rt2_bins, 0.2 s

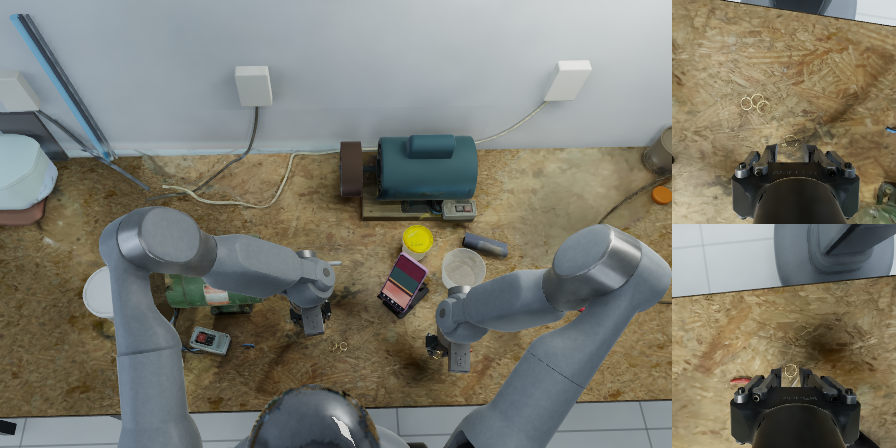R 287 -273 12, 0 2 -100, 11 99 2, 24. L 364 25 29, 0 -1 -100, -15 99 -1, 37. Camera -21 -16 1327, 45 -2 -89, -3 -100 0

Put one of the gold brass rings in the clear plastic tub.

0 128 128 128 128 128 128 197 128 128 128 128 128 128 162
